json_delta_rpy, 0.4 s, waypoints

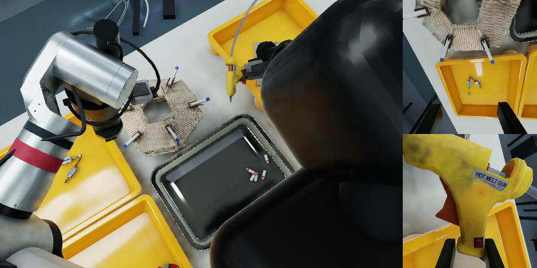R 392 -230 121, 56 30 -77, 83 -28 49, 29. L 428 178 253, 19 11 -97, -97 17 -17, 63. Camera 89 156 891, 28 -19 -94, -57 -82 0

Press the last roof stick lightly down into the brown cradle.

{"right": {"position": {"x": 39.3, "y": -68.1, "z": 40.4}, "rotation": {"roll": -8.8, "pitch": -2.4, "yaw": -4.9}, "grip": 0.00}, "left": {"position": {"x": -0.1, "y": -0.2, "z": -0.1}, "grip": 1.00}}
